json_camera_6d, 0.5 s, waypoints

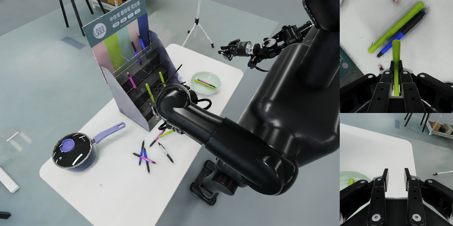R 297 -361 1020, -66 -22 72, 52 -83 22, 30. L 28 81 905, -13 50 86, 43 81 -41, 8. Camera 860, 0 -55 -84
{"right": {"position": [0.297, -0.361, 1.020], "rotation": [-0.550, -0.518, -0.654, 0.517, -0.827, 0.221], "gripper": 0.030}, "left": {"position": [0.028, 0.081, 0.905], "rotation": [0.895, -0.312, 0.318, 0.426, 0.807, -0.408], "gripper": 0.008}}

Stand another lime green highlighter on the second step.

{"right": {"position": [0.297, -0.361, 1.020], "rotation": [-0.549, -0.520, -0.654, 0.517, -0.826, 0.223], "gripper": 0.030}, "left": {"position": [-0.020, -0.013, 0.851], "rotation": [0.625, -0.769, 0.136, 0.776, 0.631, 0.000], "gripper": 0.000}}
